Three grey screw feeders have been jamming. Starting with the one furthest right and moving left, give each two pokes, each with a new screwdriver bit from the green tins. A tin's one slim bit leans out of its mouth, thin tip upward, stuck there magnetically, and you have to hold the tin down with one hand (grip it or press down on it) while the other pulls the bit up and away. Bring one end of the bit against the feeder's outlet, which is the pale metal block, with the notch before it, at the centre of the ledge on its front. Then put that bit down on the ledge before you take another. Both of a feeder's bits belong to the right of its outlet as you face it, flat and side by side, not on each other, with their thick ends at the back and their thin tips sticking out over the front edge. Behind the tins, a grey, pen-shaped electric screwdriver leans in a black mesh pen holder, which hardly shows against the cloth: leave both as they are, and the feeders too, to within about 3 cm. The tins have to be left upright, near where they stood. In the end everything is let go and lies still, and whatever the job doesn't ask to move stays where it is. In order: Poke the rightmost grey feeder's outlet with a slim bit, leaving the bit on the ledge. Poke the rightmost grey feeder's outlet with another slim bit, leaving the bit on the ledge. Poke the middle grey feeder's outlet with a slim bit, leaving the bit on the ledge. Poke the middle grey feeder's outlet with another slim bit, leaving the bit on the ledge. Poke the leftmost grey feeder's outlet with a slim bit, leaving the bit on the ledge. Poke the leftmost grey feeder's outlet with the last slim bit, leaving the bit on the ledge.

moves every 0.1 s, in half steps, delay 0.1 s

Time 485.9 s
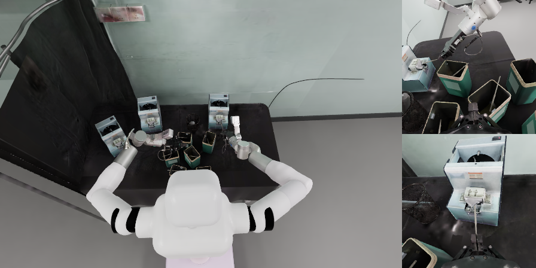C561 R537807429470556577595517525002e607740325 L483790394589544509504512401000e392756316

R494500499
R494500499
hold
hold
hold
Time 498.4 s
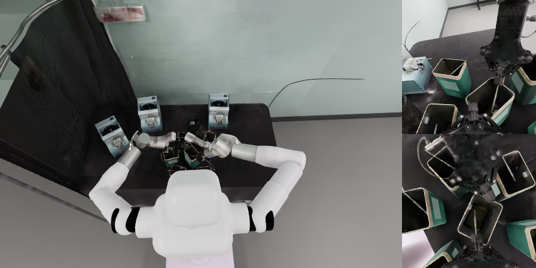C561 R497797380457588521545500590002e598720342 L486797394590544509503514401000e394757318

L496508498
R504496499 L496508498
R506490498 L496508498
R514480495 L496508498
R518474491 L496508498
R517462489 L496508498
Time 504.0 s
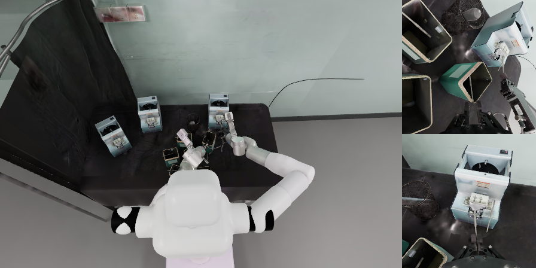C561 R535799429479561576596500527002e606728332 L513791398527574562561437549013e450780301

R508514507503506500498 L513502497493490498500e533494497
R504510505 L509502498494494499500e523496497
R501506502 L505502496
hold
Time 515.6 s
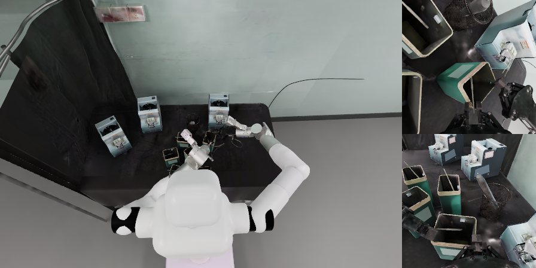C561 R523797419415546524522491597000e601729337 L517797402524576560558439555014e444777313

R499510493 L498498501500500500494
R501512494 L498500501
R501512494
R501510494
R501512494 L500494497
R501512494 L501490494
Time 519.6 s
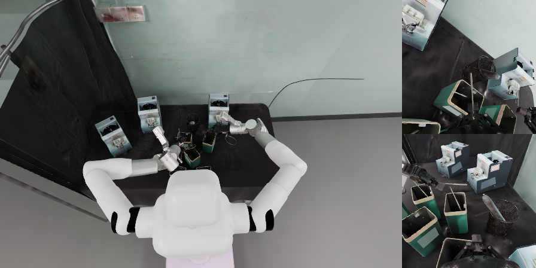C561 R512789418411542518519498598000e598728340 L473787407512559580576443532002e390733333

R478504502497500502500 L450506511507502512500
R476504501 L439508512508502517500
R469504499497498502500 L423514512508500519500
R477504500 L447508511507500512500
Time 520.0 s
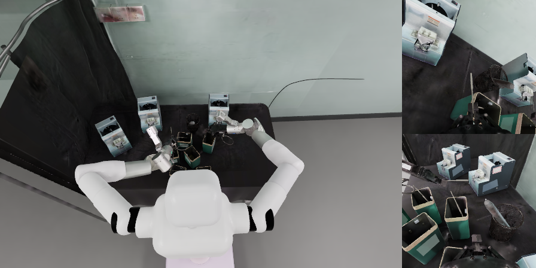C561 R508789419411542517519500598000e596729342 L464788409508557582581448528002e385731329

R477504500497498502500 L450518511507500515500
R473504501 L444526516508504519500
R467506500497498502500 L431534516506502521500
R477504500e485516504 L449524512505500514500
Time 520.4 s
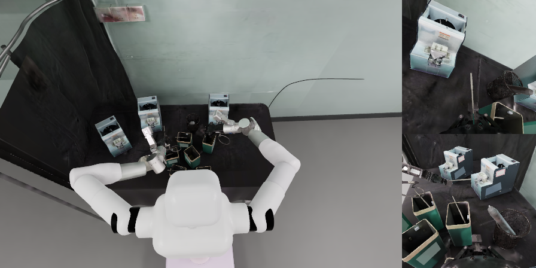C561 R502789419410540514517502599000e592730344 L451792412502552585588458523002e381729325

R479504499497500502500 L455530514505500516500
R472504499496500505500 L449538519508502519500
R469506499 L446542519505502519500e500518490
R477506500498498501500 L460534513504500515500e500518490
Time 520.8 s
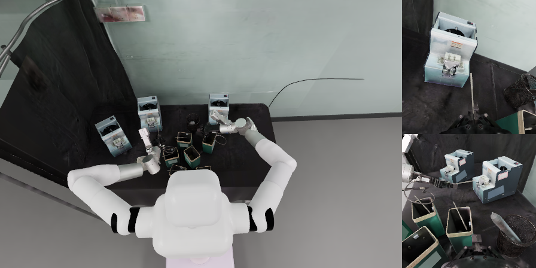C561 R498789419409538513516504599000e590732345 L442797415498548588592466520002e380730323

R483504501 L467526513504500512500
R483504501497500502500 L474522515504500512500
R484504499 L475520514503500510500
R486506498 L483518511503502508500
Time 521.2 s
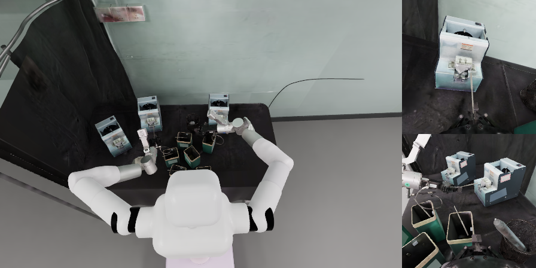C561 R493790419408537512515506599000e587733346 L434804418493545589595476519002e381732322

R490504500 L486514508502500506500
R490502500498498501500 L489512506502500506500
R493504501 L491508507
R492504499 L489510506501500504500
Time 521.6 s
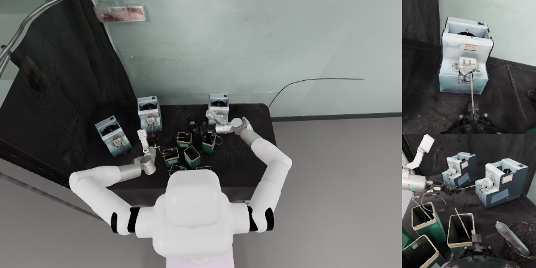C561 R492790418408537511515507599000e586734347 L432806420492543590596480518002e381733323

R492504499 L489510506502500506500
R492502499 L491510505
R494502499 L494506502
R497504500
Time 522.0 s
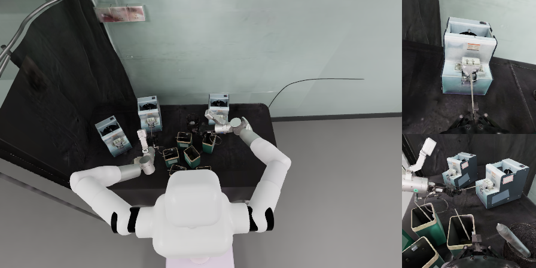C561 R490790419408537511515507599000e585734347 L429808421491542590597483517002e382734323

R497502500
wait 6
L502500506501498502500
L501498512
L503498513
L498498514
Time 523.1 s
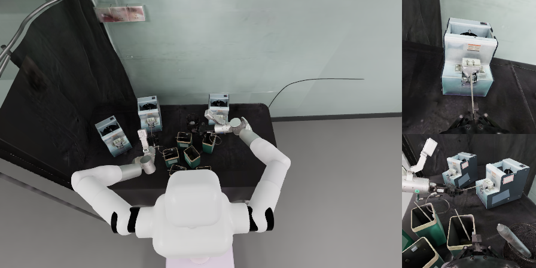C561 R490790419408537511515507599000e585734347 L429808422490541591597483518002e383734324

L499498511
L499496511
L499498508
L499496508
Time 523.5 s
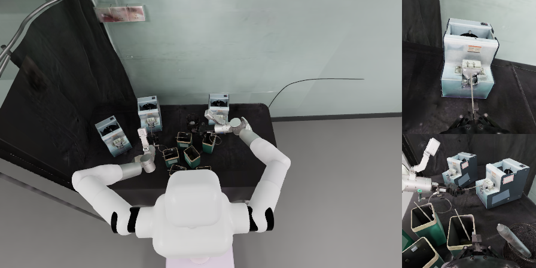C561 R490790419408537511515507599000e585734347 L429808424490541591597483518002e383735325

L499498508
L500498510
L499498508
L501496507
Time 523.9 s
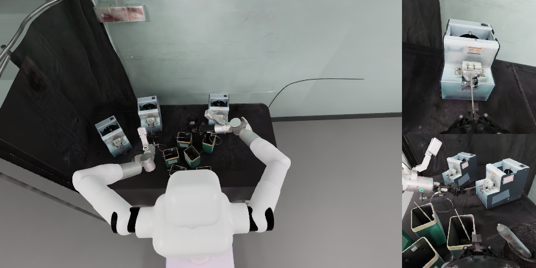C561 R490790419408537511515507599000e585734347 L429808425490541591597483518002e384735325

L499496508
L500500500
L500500500
hold
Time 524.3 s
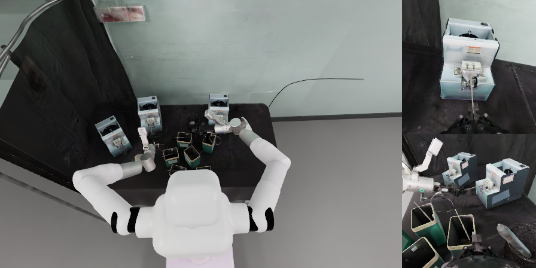C561 R490790419408537511515507599000e585734347 L429809425490542590597483518002e384735325

hold
L505498494
L511498484
L533494490496504498500
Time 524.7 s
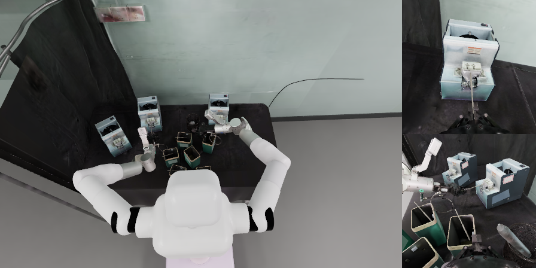C561 R490790419408537511515507599000e585734347 L429808425490541591597483519002e384735325

L547490499493506498500
L538486506
L523492520497504500500
L511500527496504501500
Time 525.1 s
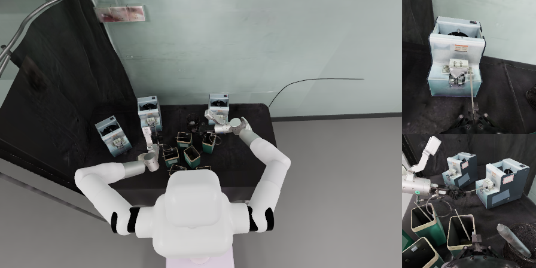C561 R490790419408537511515507599000e585734347 L436807425493544589597483516002e385735327

L509494531497504500500
L502496526
L497498522
L496500518500502500500
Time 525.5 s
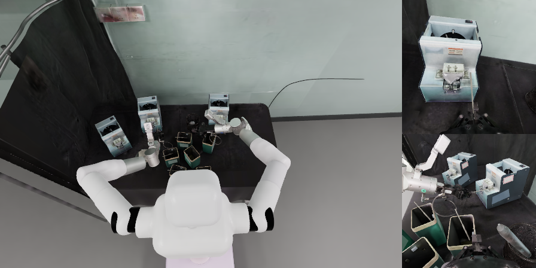C561 R490790419408537511515507599000e585734347 L437807430495546589598484514002e387734329

L497500515
L495498516
L498498517
L499498511
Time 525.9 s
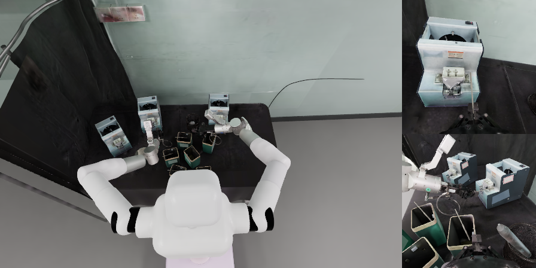C561 R490790419408537511515507599000e585734347 L437808433495546589598484514002e388734330

L499498506
hold
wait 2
L500504503499502498500
L500510503
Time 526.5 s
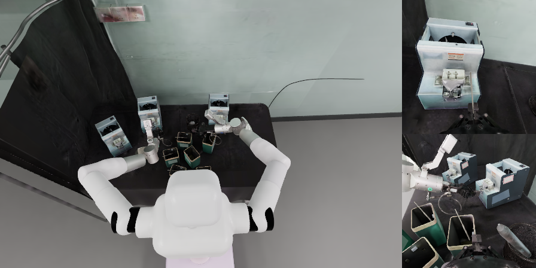C561 R490790419408537511515507599000e585734347 L436808434495546589598484514002e388734330

L497510502
L500512500
L502512499
L500508497499500498514
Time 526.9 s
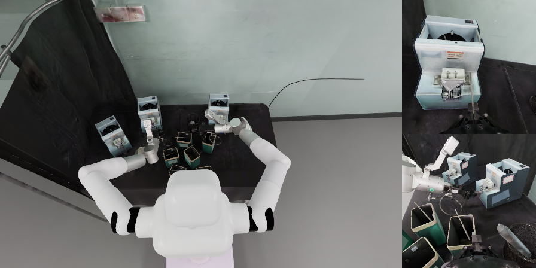C561 R490790419408537511515507599000e585734347 L436809434497547588598483513002e388735331

L500504497499500498513
L499502498500500500510
hold
hold
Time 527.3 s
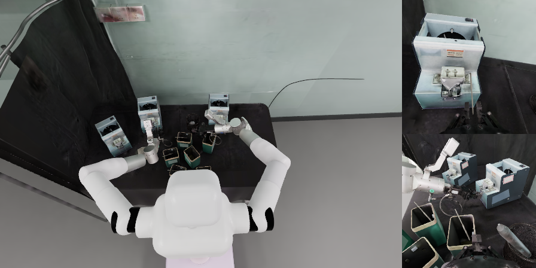C561 R490790419408537511515507599000e585734347 L437810434497547588598483513013e389735330

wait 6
L498492491
L499484483
L500470474498504501500
L501462469497508502500
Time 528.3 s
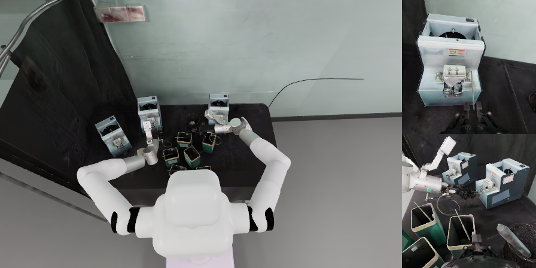C561 R490790419408537511515507599000e585734347 L436809431497547588598483512014e387734329

L502468476492518506500
L507476487489528509500
L509478493487532510500
L511478494487532510500
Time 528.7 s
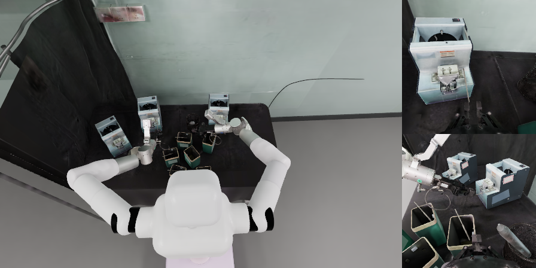C561 R490790419408537511515507599000e585734347 L438804427507552585599487500014e381728325

L513478497489532509500
L516480501487532510500
L518480504487532510500
L519476505487532510500e502482506
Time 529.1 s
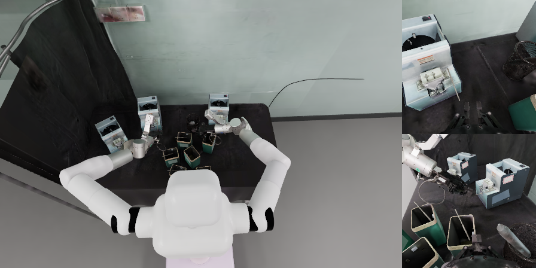C561 R490790419408537511515507599000e585734347 L442802424523562575597492476014e378722323

L521478504487530510500e506484511
L525476506487530510500
L527476502486532511500
L529476498486532511500
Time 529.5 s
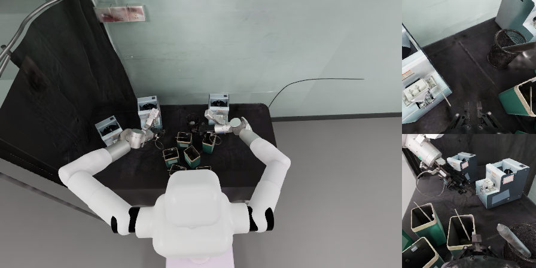C561 R490790419408537511515507599000e585734347 L447798423536573558588495452014e380717326

L528476496486530511500
L529476495486530511500
L531474494487530513500
L531474491485530514500
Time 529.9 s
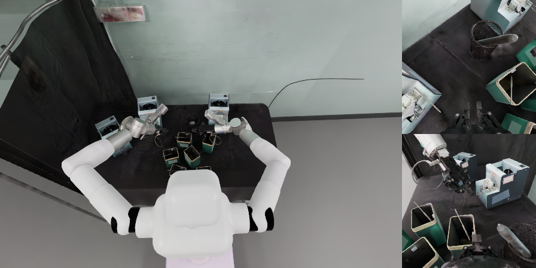C561 R490790419408537511515507599000e585734347 L453795421541581542576495436014e384712332

L534476489483530514500
L534478489483530514500
L535486486485528514500
L531492488490522513500
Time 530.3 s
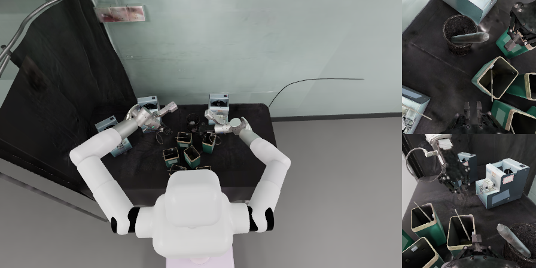C561 R490790419408537511515507599000e585734347 L460791416540589520559491419014e393705340

L527498486490518510500e536492523
L514498495494510505500e520500512
L514500495497506502500
L512502493495508504500
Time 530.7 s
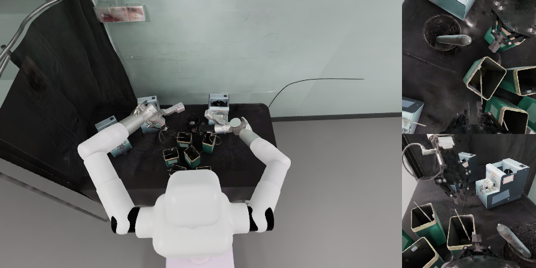C561 R490790419408537511515507599000e585734347 L464791414537592510550489414014e400703345

L514502489494508505500
L512500493496506505500
L512500493496508505500
L512500493495508504500
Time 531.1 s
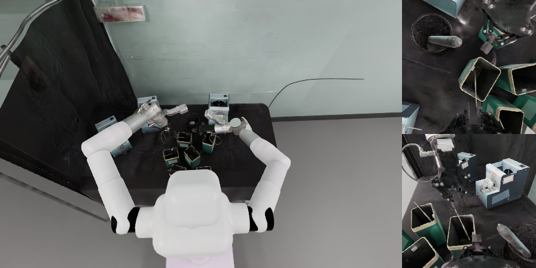C561 R490790419408537511515507599000e585734347 L467791411534594504545487412014e403702346

L509500495497506502500
L504500499
hold
hold
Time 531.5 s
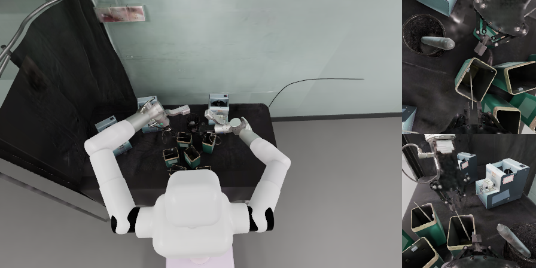C561 R490790419408537511515507599000e584734347 L468792410533594501543486411014e406702348

hold
R493514501 L502506499
R488524501 L502514499
R487526500501498502500 L502516496
R491522502 L502514496
R496514501 L503508498
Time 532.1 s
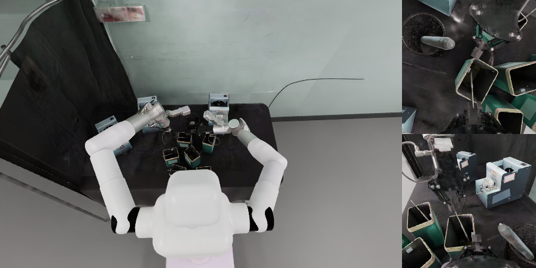C561 R488794419407536511514507599000e582736348 L468793410533594502543487410014e406703348

R499510498 L503510498
R499512498 L503514498
R496516498 L505516496
R496516498 L506516498
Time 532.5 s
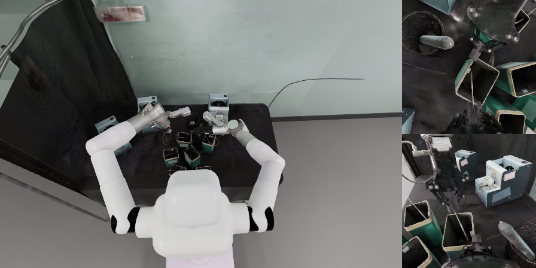C561 R487796419407536511514507599000e580738348 L468796410533594502542487410014e406704348

R498514497 L506516498
R499512496 L503510498
R499512496 L502504499
R499512493
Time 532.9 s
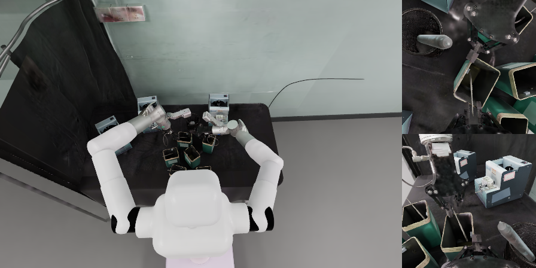C561 R487796420407535511514506599000e579738348 L469798410533594502542487410014e407705348

R499512493
R499512493
R501512492
R501512492
R501512492
R501512492
R501512492 L502500499501500502487
R501512492 L500500500501500502487
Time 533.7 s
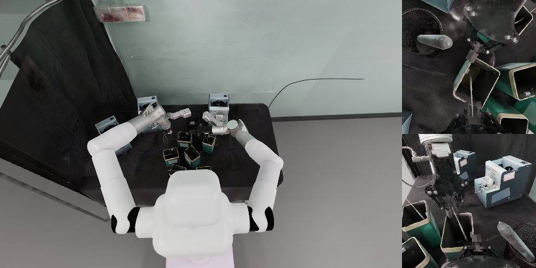C561 R487796420407535511514506599000e578738348 L469798410533594502543487410010e407705349

R501512492 L502498499500500500494
R501512492
R502512493
R502512493
R502512493 L497494500
R502512493 L496490498
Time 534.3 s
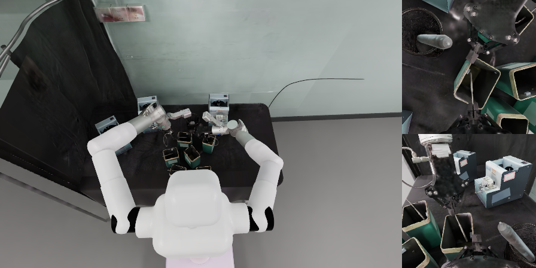C561 R487796420407535511514506599000e578738348 L469798410532595502543487410002e406705348

R502512493 L489480496
R502512493 L481474495
R501512494 L474464495
R501512494 L471464495
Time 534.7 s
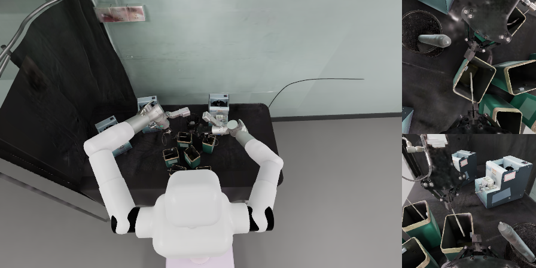C561 R486796420407535511514506599000e579738348 L467793409533594502542486410002e404702347

R502512493 L475470497
R512486493 L471464495
R524460492 L464452490
R522464498 L473466498
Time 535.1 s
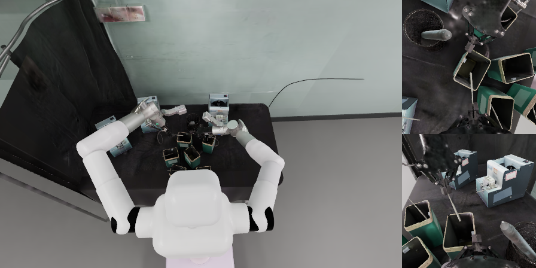C561 R487796419407536510514507599000e580738348 L464787407533594501542486410002e401698344

R510482503 L488490501
L494504499
L494504499
L494504499
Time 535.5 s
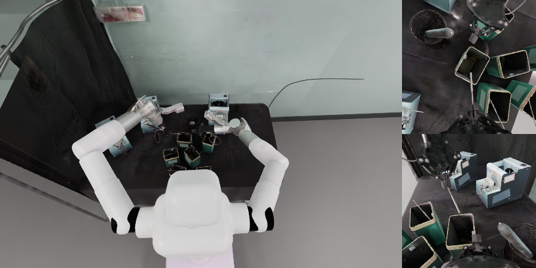C561 R489792419407536510514507599000e583735347 L461782407533594502542487410002e398696342

L496504501
L496504501
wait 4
R501502494502502503500 L492502509503494498499
R501504489506504508500 L485504517508488497499
R505506481510506513500 L476508521512480493499
R507506477512510516500 L473510524514476489499
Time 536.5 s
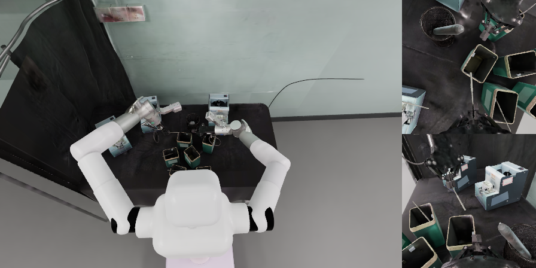C561 R490791418406532514516504599000e586736346 L458783410533594509548491413002e395698340

R512502470512512516500 L464516523516472488499
R513498465512510516500 L466520524519468488499
R512496463508510514500 L468526517519468488499
R512498460506512511500 L473530511517470489499
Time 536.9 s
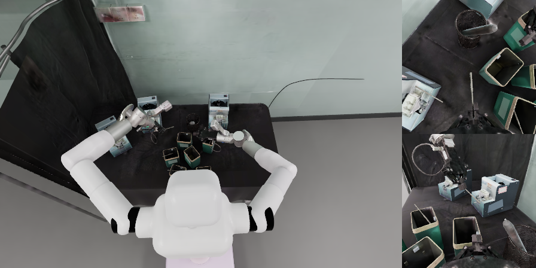C561 R492790413405519525524496597000e593739339 L450787417536589529566498425002e386704334

R510500454503512508500 L475530510517468489499
R511508449502512506500 L476528508518468491499
R502512440500510503500 L475526504517468492499
R496516432496510501500 L477526503515468493499
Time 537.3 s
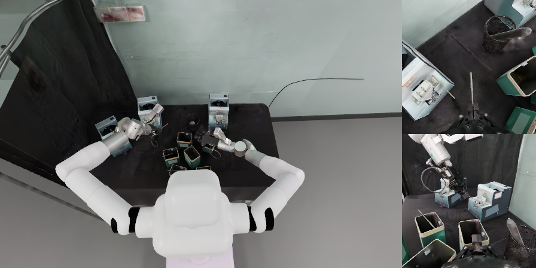C561 R494788406407511535535494594000e601740332 L443792420531581550582503443002e380712326

R485514425495508496500 L477524503515468493499
R477510422495504494500 L480524500515470493499e489538476
R479500448 L489516496508482494499e492530483
R479500450495500494500e511504481 L492518493506482495499
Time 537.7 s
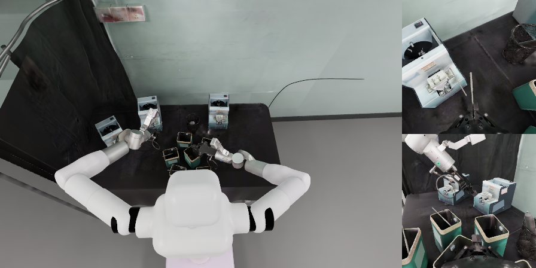C561 R491789392409514540539495592000e606739327 L438797422521574564593505463002e377718322

R475502441493500488500e514500482 L486514501512472496499
R474496447495498494500 L494516495509480495499
R476498450496498488500 L492518493509478495499
R477504442492498481500 L483518498512472496499
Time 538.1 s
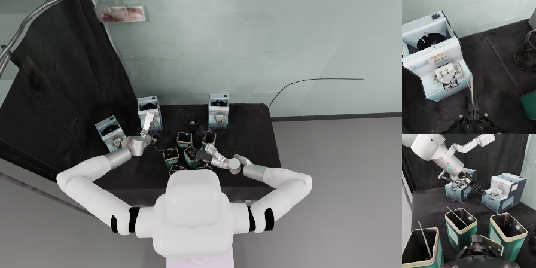C561 R486790383411522539539496592000e608738325 L434800422511568573598506480002e377722321

R479496453496496488500 L495518494506482495499
R483496462496494488500 L499516496506482495499
R485504464492494483500 L494514502509478495499
R483496465495494486500 L498518497505482496499
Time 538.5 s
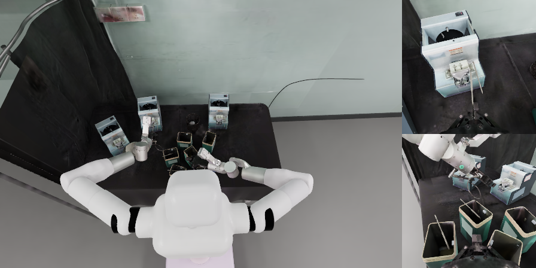C561 R483790373413535536536496593000e608737325 L431803422499562578600504498002e378726321

R487496477497496492500 L499512498503488498499
R488498479497496492500 L500508500503490498499
R491502479497496492500 L498508501503490498499
R490500480497494492500 L498508501503490498499
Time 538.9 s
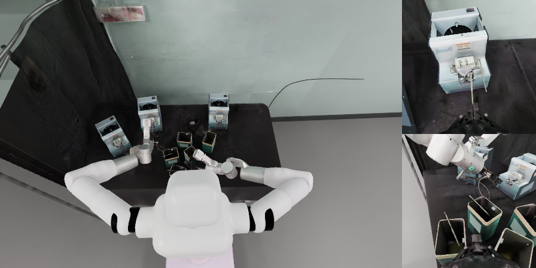C561 R481790369415542532534496594000e608735326 L430805422492560579600503508002e380729322

R492502483497494492500 L500508500503490498499
R492498483498496494500 L502506499503492498499
R492500483498496494500 L500506500503492498499
R491500482498496494500 L498506501503492498499
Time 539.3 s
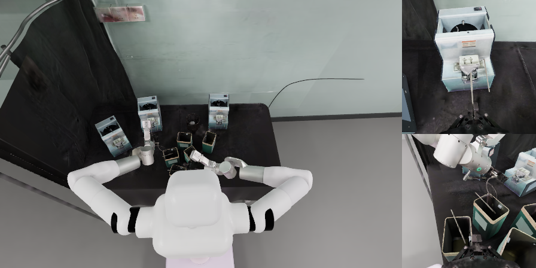C561 R480791366417548529531496595000e608734327 L429807422487559580599502514002e381731323

R493500488
R495498494
L502498503
L502498503
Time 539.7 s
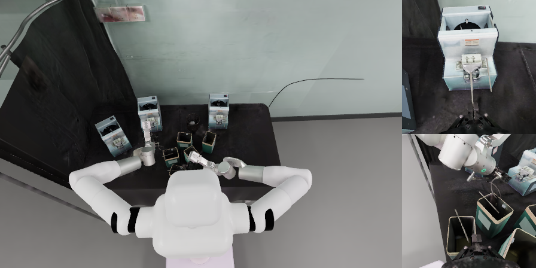C561 R479791364418550528530496595000e607734328 L428808422486558580599501517002e382732324

hold
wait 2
L501498504500498500499
L500498510500496500499
L500498513
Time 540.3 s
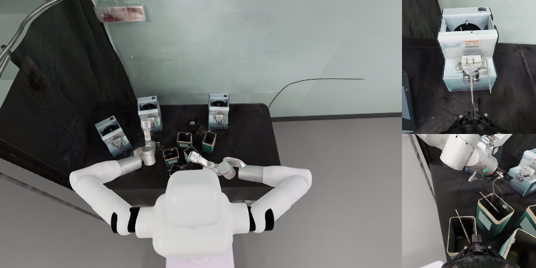C561 R479791364418550527529496595000e607734328 L429807423485558580598501518002e382732324

L500498513
L499498511
L499498508
L499498508
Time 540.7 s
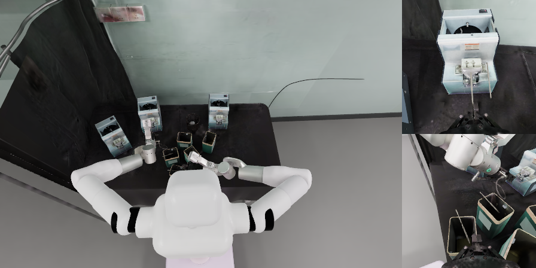C561 R479791364418550527529496595000e607734328 L428807425484558580598500519002e383732326

L499498508
L501498507
L499500506
L500500500
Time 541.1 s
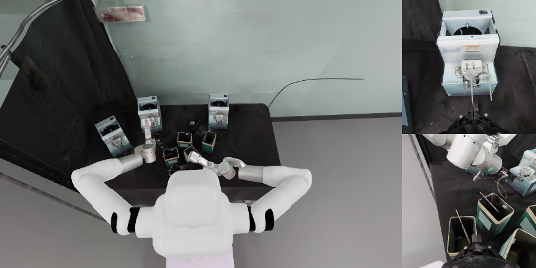C561 R479791364418550527529496595000e607734328 L428807426484558580598500519002e383732326

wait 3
L505498494
L511498484
L538496491497498500499
L556494500494496499499
